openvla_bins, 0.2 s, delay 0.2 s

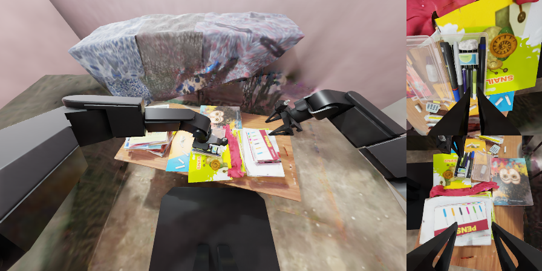R 282 -34 480, -55 39 74, 7 -86 51, 63. L 1 53 557, 4 51 86, -26 84 -48, 13. Base. Camera 572, -4 -51 -86

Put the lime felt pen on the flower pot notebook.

128 128 128 128 128 128 160 127 132 129 127 127 130 33 128 128 128
